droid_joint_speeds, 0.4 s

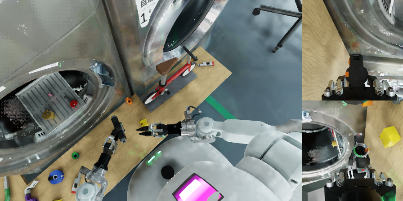R joints -92 44 6 120 124 -13 -6, 322 -26 349, 60 78 -18, -31 1 -95, 49. L joints 63 -37 10 -99 -125 23 11, 409 50 307, 49 -84 -22, 19 -15 97, 53. Camera 203 13 1180, 23 -20 -95, -66 -75 0

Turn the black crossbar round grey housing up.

[0.13, 0.12, -0.09, -0.08, -0.03, -0.02, 0.05, 0.51, 0.07, -0.02, -0.02, -0.07, -0.18, -0.11, -0.10, 0.62]
